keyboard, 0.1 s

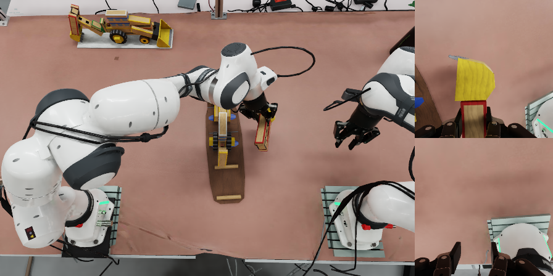R 457 842 247, -12 90 -42, 98 5 -18, 44. L 189 874 356, 38 89 -23, 89 -42 -17, 32. Camera 1057, -2 95 31, 100 3 0

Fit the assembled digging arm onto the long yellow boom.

R> a9 r3 w9 e1 j1 z40 L> a5 r5 w5 k1 l2 x32
